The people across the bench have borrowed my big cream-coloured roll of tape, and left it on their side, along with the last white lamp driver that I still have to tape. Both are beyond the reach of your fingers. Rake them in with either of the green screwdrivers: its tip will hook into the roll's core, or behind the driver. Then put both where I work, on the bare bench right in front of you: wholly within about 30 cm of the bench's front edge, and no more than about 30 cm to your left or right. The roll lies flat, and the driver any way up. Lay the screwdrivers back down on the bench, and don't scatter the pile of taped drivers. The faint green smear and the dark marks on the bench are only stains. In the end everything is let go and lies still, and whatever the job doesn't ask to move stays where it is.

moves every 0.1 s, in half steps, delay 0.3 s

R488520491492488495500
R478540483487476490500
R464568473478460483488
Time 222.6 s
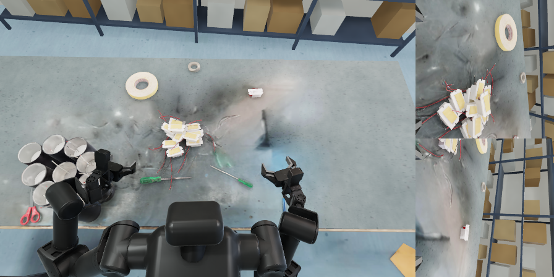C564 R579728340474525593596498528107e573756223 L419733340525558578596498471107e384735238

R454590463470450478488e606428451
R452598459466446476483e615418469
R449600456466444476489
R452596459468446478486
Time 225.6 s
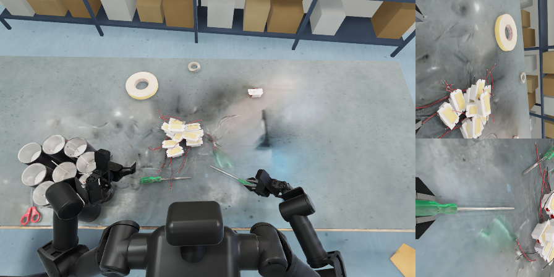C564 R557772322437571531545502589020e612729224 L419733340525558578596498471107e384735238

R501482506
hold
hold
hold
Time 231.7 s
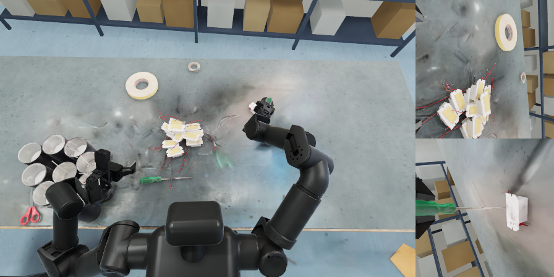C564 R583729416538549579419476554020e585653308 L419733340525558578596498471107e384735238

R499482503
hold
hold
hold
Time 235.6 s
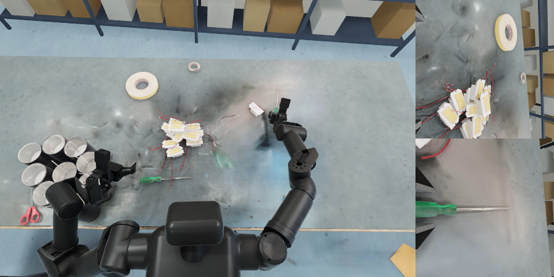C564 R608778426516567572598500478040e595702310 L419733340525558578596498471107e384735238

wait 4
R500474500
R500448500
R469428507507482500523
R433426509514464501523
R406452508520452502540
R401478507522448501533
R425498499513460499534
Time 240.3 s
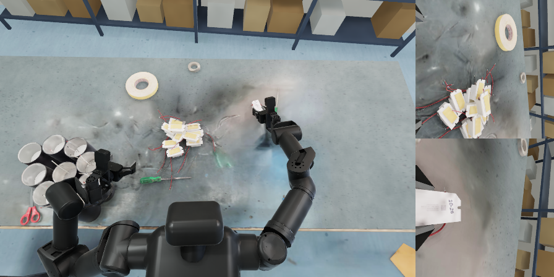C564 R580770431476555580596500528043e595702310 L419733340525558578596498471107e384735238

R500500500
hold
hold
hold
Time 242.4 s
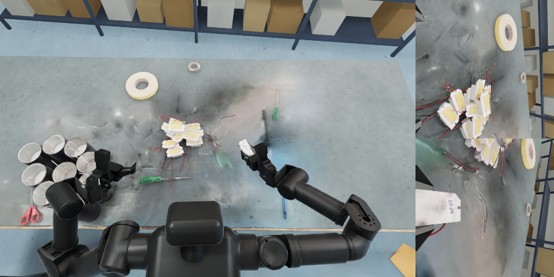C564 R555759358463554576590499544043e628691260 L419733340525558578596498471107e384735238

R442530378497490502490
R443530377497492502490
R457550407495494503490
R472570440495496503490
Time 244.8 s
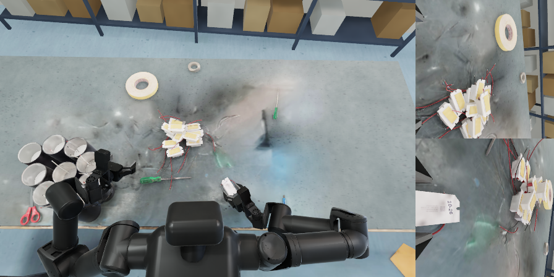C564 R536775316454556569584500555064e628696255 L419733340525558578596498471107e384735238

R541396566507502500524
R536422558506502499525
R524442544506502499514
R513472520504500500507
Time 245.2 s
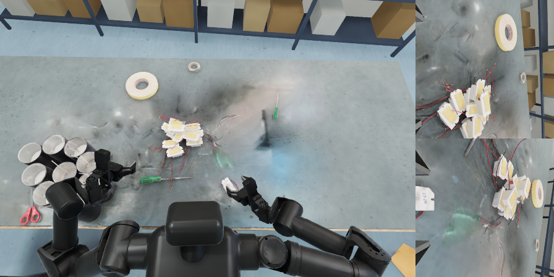C564 R540757322454556568583502555087e628692236 L419733340525558578596498471107e384735238

R505488509
hold
hold
hold
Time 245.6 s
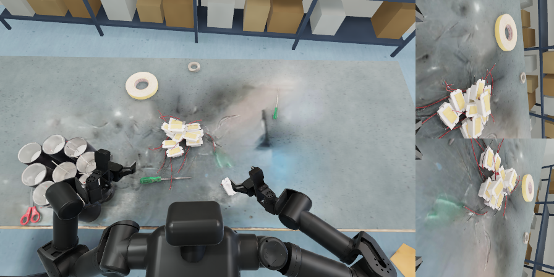C564 R544748329454555570584500555107e628692232 L419733340525558578596498471107e384735239

L507514493496514505500
L514530489491530512500
L523544484488546519490e464444473
L532554476483558522490e436390450
L534576463477568528486e432372466
L531580462476568529492
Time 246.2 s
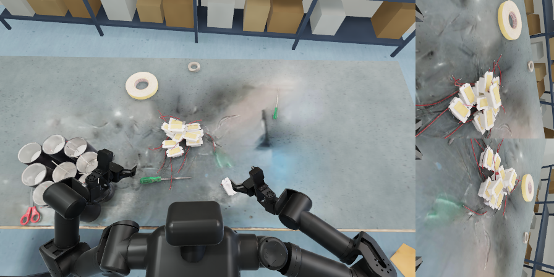C564 R544748329454555570584500555107e628692232 L420736339532562571591501458106e382733240

L529580463476564526489
L527574467478562525493
L526572465478562525489
L525570468478562525493
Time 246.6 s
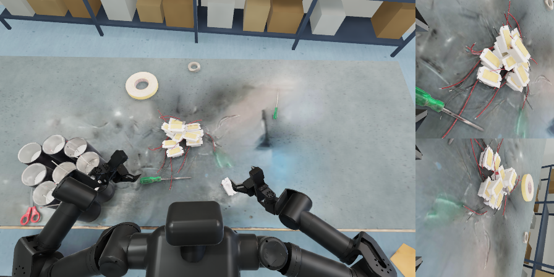C564 R544748329454555570584500554107e628692232 L427748334547577543560508420090e371712237

L519556477484546519493
L511540484490532513500
L505520490494516506500
L501508494
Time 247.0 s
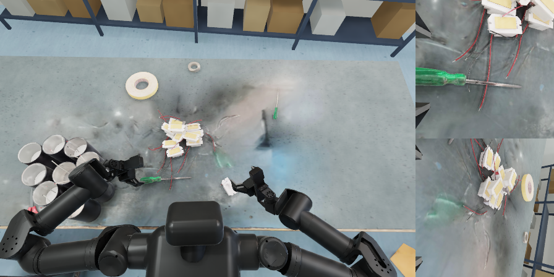C564 R544748329454554570584500554107e628692232 L432761328544589511519503402079e367697250

hold
hold
hold
L494534499498498501487
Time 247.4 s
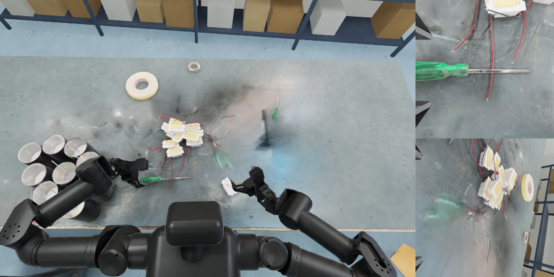C564 R544748329454554570584500554107e628692232 L433765326541591504508500400076e367693256

L490568499498498501487
L491572494497500499485
L496562493497500499491
L498534497498500501460
L498512497498500501460
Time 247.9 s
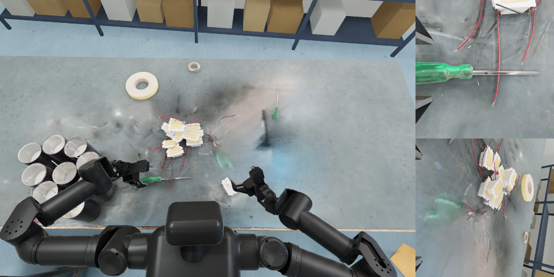C564 R544748329454554570584500554107e628692232 L433773327541591504509501400063e367693258

L500500500500500500460
L500500500500500500470
L500500500500500500470
L500500500500500500470
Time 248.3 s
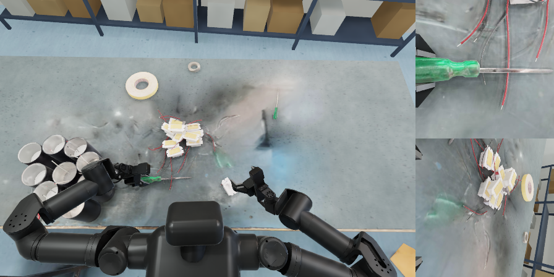C564 R544748329454554570584500554107e628692232 L432779326541591504509500400031e367692260

L500462500
L500424500
L505406511
L502412511
L501450509
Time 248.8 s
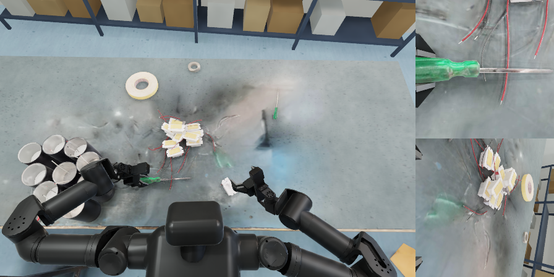C564 R544748329454554570584500554107e628692232 L432772325541591502509498400031e367693257

L502482508
hold
hold
hold
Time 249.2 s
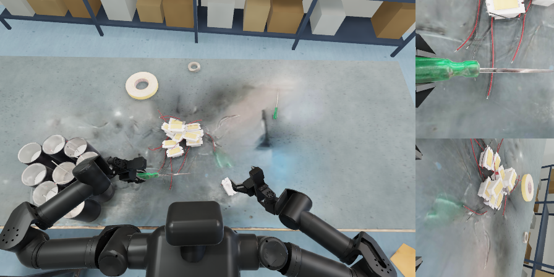C564 R544748329454554570584500554107e628692232 L432762326541591503509499400031e367694254

hold
L497492511502484496490
L494488520506468491490
L490482530512452488490
L489478535512438485490
L488474538513434483490
L489472540513434483490
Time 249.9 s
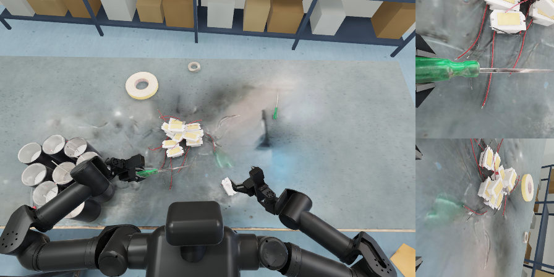C564 R544748329454554570584500554107e628692232 L431760330543589517531502405031e367697251

L488478542511434484490
L486480546511434484490
L485496556504432488490
L486508565498430492490
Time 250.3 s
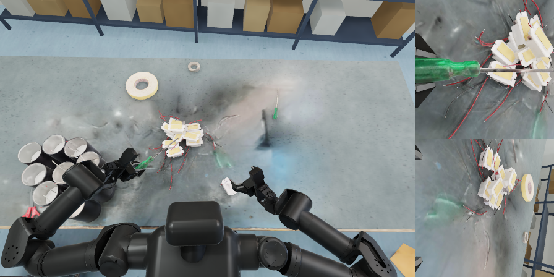C564 R544748329454554570584500554107e628692232 L429756337539582542569504428031e368703247

L490524567488438496490
L488530542487462501490
L479536546484460505490
L489528535488468503490
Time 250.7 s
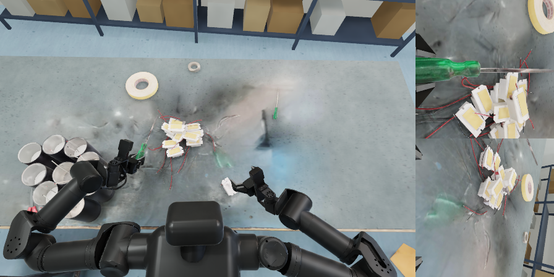C564 R544748329454554570584500554107e628692232 L427754349520578559596498471031e368699253

L486542551484464508490
L490556572475444501490
L492570571479456504490
L494586548482474502490
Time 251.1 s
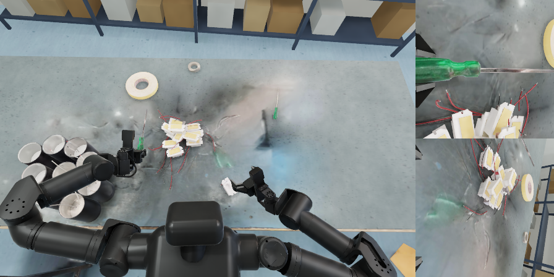C564 R544748329454554570584500554107e628692232 L425760359503584554600497499031e372675273

L493576523488486500490
L497554514496494500490
L498530504497498499514
L497510502500498500514
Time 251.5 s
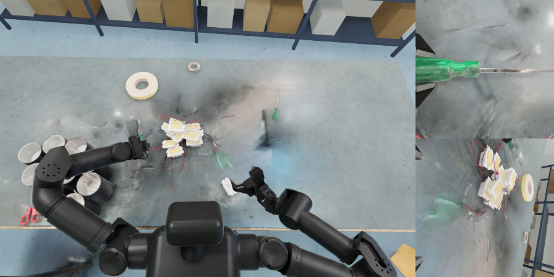C564 R544748329454554570584500554107e628692232 L423774370489591541596500526031e385671295

L498500504502498499511
hold
hold
hold
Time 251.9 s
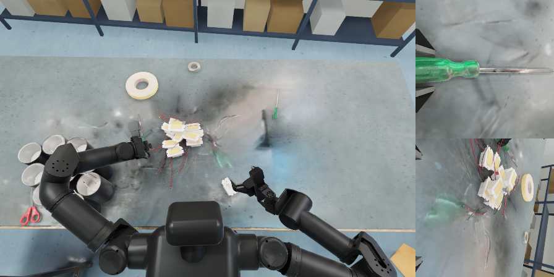C564 R544748329454554570584500554107e628692232 L423779371488591539596500528042e387674298

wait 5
L498498501515500505500
L499498503530500510500
L503508489538502512500
L502510487546502514500
L501514483546500514500
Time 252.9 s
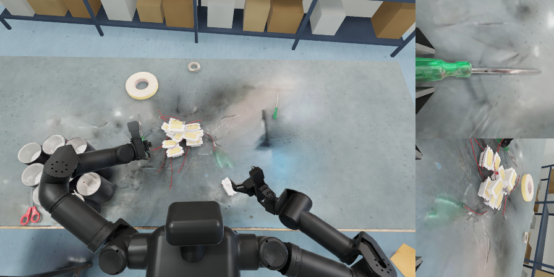C564 R544748329454554570584500554107e628692232 L422777373486587548596500529043e386676297

L501516483546500514500
L502518485535500511500
L499522487525500510500
L499510494513500506460
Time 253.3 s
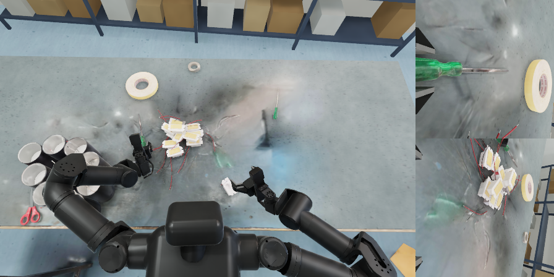C564 R544748329454554570584500554107e628692232 L422775374478561576596499528043e385685298

L499512494501500502460
L497502499498500501470
L497502499498500501470
L497502499500500500470
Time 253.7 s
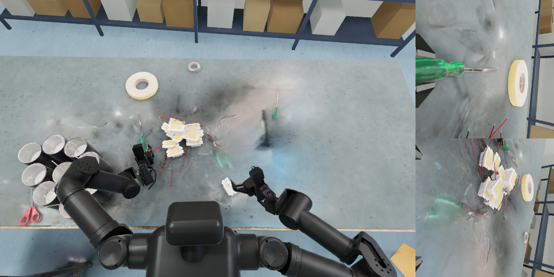C564 R544748329454554570584500554107e628692232 L423778372475547585596500528031e389694302

L496468509
L494436520
L494418529
L494424525
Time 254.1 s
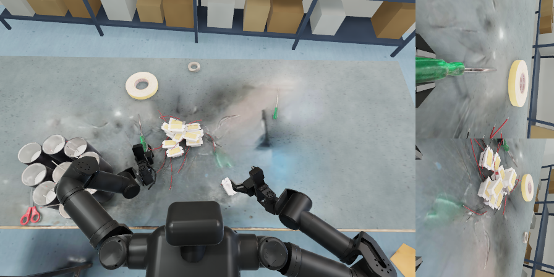C564 R544748329454554570584500554107e628692232 L422777372475547585596500528031e389693301

L497456514
L501482506
hold
hold
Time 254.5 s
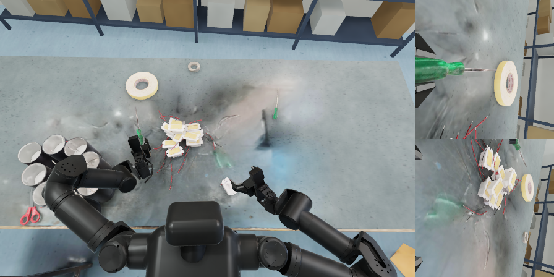C564 R544748329454554570584500554107e628692232 L421764377475547585596500528031e385684297

hold
L492482514490506511490
L482464528480512521490
L471430556473518533490
L464414571464524541490
L462400587467528546490
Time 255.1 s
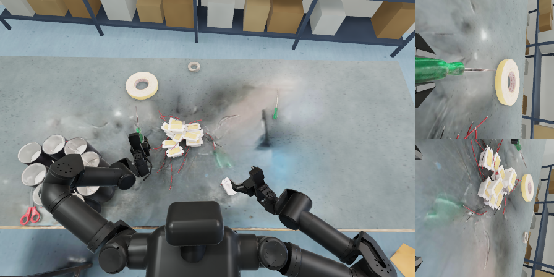C564 R544748329454554570584500554107e628692232 L420761379476552582597509523031e386676296

L461404590470530547490
L464418586471532548490
L464426586472534550490
L467438584472536550490
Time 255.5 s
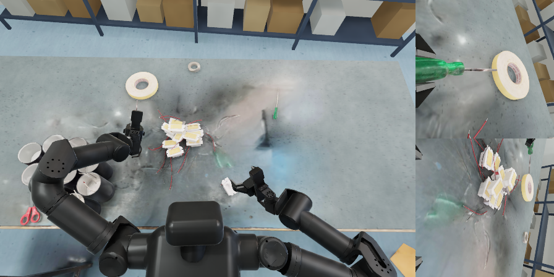C564 R544748329454554570584500554107e628692232 L414749391474565571592538499031e393659297

L469444583474536549490
L470456577475538548490
L472464576475540548490
L477470573475542548490
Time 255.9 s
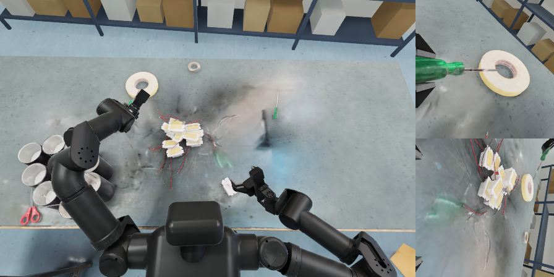C564 R544748329454554570584500554107e628692232 L409735408469571564569563464031e413649305

L484470578477542547490e538550535
L490474579478542544490e527566537
L502480579478542541490
L502486560485532533490
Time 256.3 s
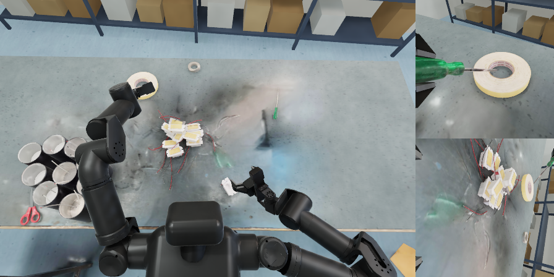C564 R544748329454554570584500554107e628692232 L405728424464571561528570434031e427654314

L498490543491520524490
L496494521496508512490
L500498507
hold
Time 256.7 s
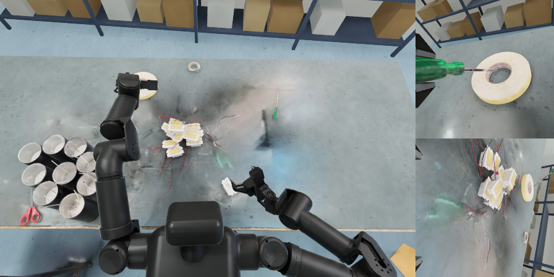C564 R544748329454554570584500554107e628692232 L405723437462570560491562422031e432667320

hold
hold
hold
hold
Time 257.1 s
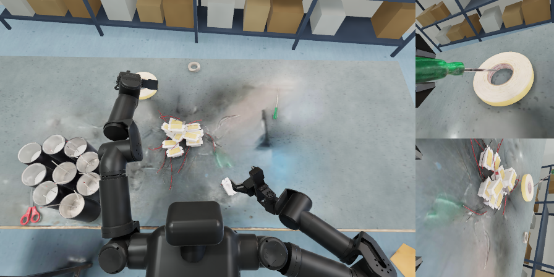C564 R544748329454554570584500554107e628692232 L405723439461569560488561422031e433672321

hold
L499526503
L499550503500496500490
L499568498
L502566499
L499534491493500500490
L501504483486500499490
L500484477486500499490
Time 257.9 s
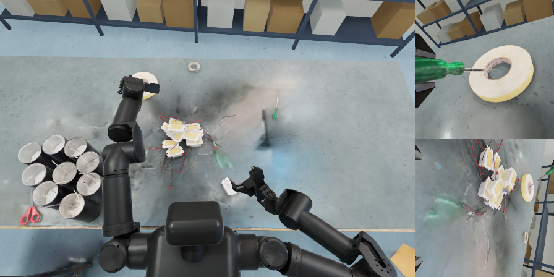C564 R544748329454554570584500554107e628692232 L405732439460569560489561422031e434678322

L497486469487498501490
L496488455487498501490
L495492447488498500490e465428477
L496496439489498497490e454428472
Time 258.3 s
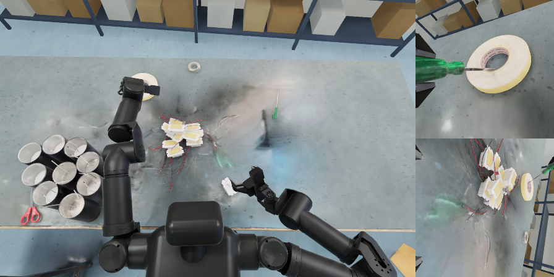C564 R544748329454554570584500554107e628692232 L405734436460574554489554417031e433676322

L510500435491498494490
L509504424493500497490
L504506411493500497490
L499508402494500499490e451436450
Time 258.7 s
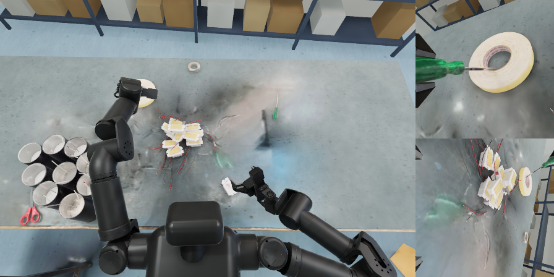C564 R544748329454554570584500554107e628692232 L403732425459578548490548413031e428662317

L499510400e448446450
L506512400
L506510400
L501510398
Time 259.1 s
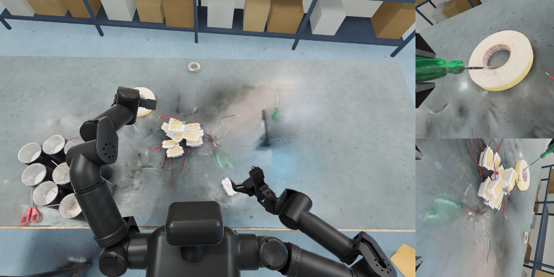C564 R544748329454554570584500554107e628692232 L403732409459578547490547412032e421648309

L498510398
L499470437
L501432478
L501420509
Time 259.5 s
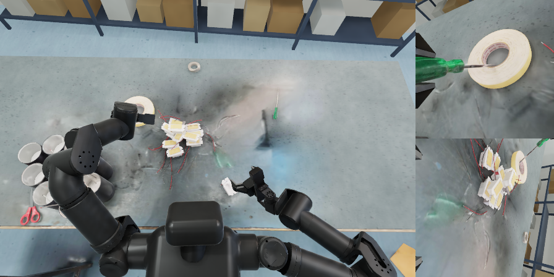C564 R544748329454554570584500554107e628692232 L404732388460578547490547412032e415638297

L501430516503500501470e496484479
L499462510501500502470e494496490
L501486506502500499470
hold
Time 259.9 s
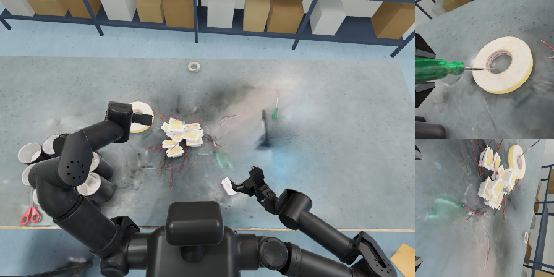C564 R544748329454554570584500554107e628692232 L404721385460580544490545411031e414633291

hold
hold
hold
L512510488510496489490
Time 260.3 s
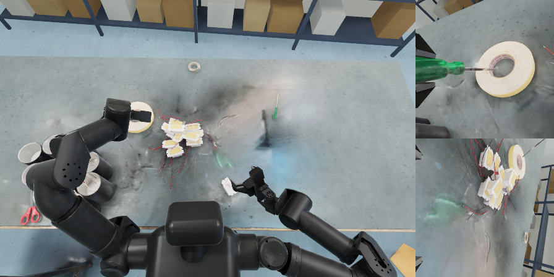C564 R544748329454554570584500554107e628692232 L404718386460580545491545411031e412633289

L520522476520490479490
L535538457530484465490
L546544448541482456490
L549550442541482452490
L549548442541480452490
L547552443540478450490
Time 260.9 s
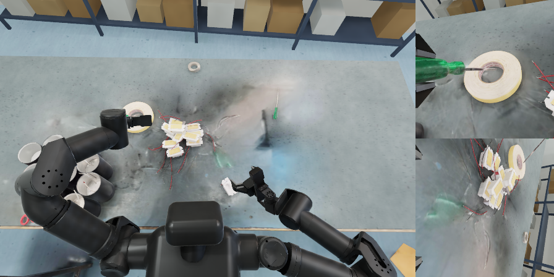C564 R544748329454554570584500554107e628692232 L408723381470576557509562422031e402637285

L549558442536478447490
L547566443531476443490
L543572441525474442490e441632457
L540578443518470442490
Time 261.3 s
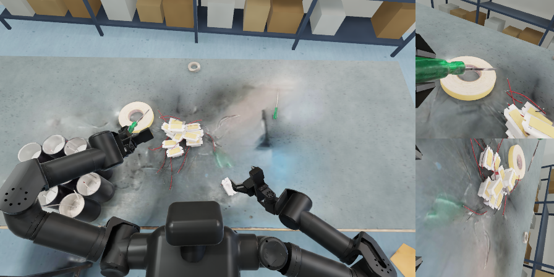C564 R544748329454554570584500554107e628692232 L417732370484562577545574449031e381655277

L539580445514470439490
L534582449509472438490
L531586448503472437490
L531588451503470440490
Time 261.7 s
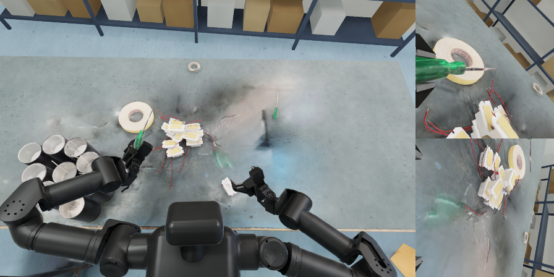C564 R544748329454554570584500554107e628692232 L426744361491549586581555477031e370679270

L531598448501470441490
L525604457499482463490
L516606465495494484490
L509578480497500495490
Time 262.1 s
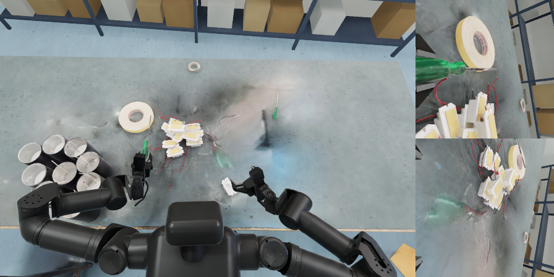C564 R544748329454554570584500554107e628692232 L432759353494545589599512500031e371690272

L504554491
L502524496500500500522
L502508499500500500523
L502500499499500498519
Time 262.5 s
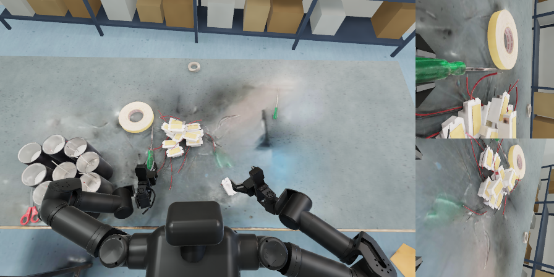C564 R544748329454554570584500554107e628692232 L435776348495547588600500506031e376699284

L502500499499500498505
hold
hold
hold
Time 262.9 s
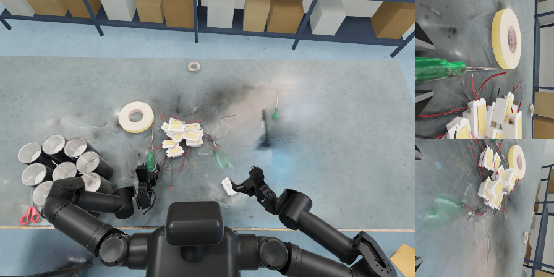C564 R544748329454554570584500554107e628692232 L435778348495547588600500506052e377700285

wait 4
L500472504
L499444510
L484424547493500500500
L470422582484500501500
L459420612486500499500
L455430622483502499500
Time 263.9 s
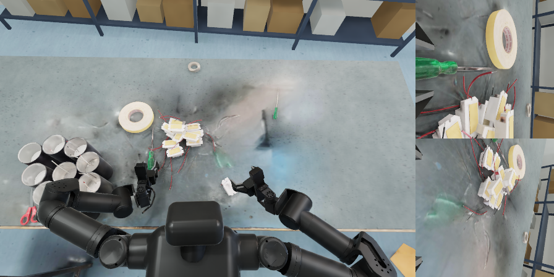C564 R544748329454554570584500554107e628692232 L434771350495552585600500505052e374694281

L441442625484500501500
L438448628485500502500
L423470620485500502509
L416482615489500502509e534472552
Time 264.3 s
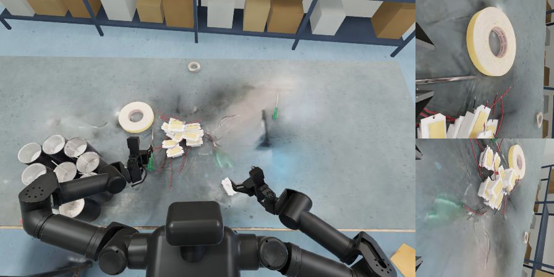C564 R544748329454554570584500554107e628692232 L427761369497564577600499504052e373683278

L403504602489498502517e534490552
L402520593491498501513
L400528585492498502518
L399532581493498504512
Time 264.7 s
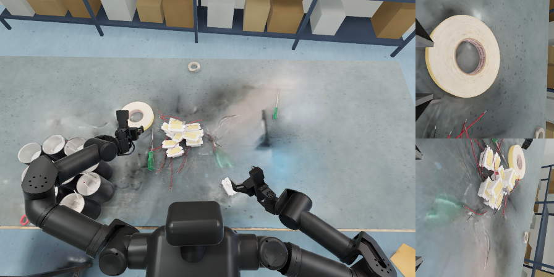C564 R544748329454554570584500554107e628692232 L412757392499572569600499503062e379675288

L420526561495496503512
L441522541497496502507
L470514521
L487506506
